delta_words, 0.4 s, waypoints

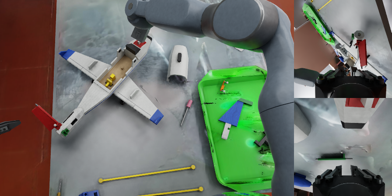R 76 828 711, 30 75 59, -84 -8 53, 21. L -355 700 238, 80 34 49, -56 70 44, 16. Camera 900, 0 91 41, 100 0 0

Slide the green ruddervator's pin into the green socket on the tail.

R right 3 down 5 near 1 tipaway 0 close 1 L left 1 up 2 away 1 tipaway 0 open 1
